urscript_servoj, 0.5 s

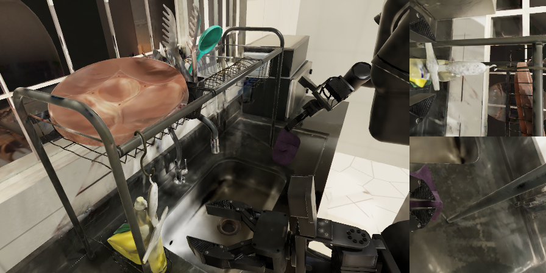R joints 40 -27 -5 -142 -65 44 -38, 288 -220 135, 59 10 -80, -16 -96 -24, 9. L joints 64 19 38 -119 45 -17 -14, 267 525 294, 98 14 -16, 14 -99 0, 75. Camera 80 769 666, 48 -72 -51, -84 -54 -4
servoj([0.7049, -0.4755, -0.0901, -2.4703, -1.1425, 0.7619, -0.6667]) # right
rq_move(232) # right
servoj([1.1138, 0.3365, 0.6638, -2.0711, 0.7900, -0.2987, -0.2414]) # left
rq_move(69) # left

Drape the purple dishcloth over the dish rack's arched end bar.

servoj([1.1082, -0.5712, -0.5162, -2.6828, -1.4798, 0.6220, -0.6149]) # right
rq_move(255) # right
rq_move(67) # left
